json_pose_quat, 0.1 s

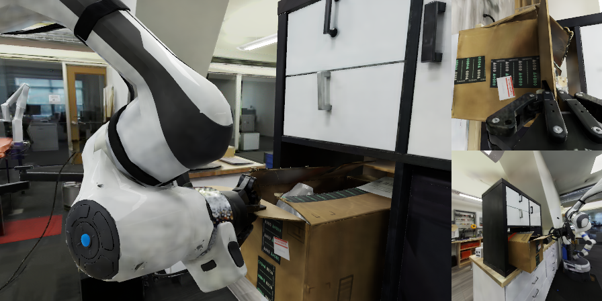R 558 -38 284, 86 46 -22, 26 -3 96, 4. Camera 251 -452 475, 49 86 -15, 87 -49 2
{"arm": {"position": [0.558, -0.038, 0.284], "rotation": [0.280, 0.451, 0.638, 0.558], "gripper": 0.004}}

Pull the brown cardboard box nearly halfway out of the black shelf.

{"arm": {"position": [0.527, -0.039, 0.289], "rotation": [0.279, 0.446, 0.642, 0.558], "gripper": 0.000}}
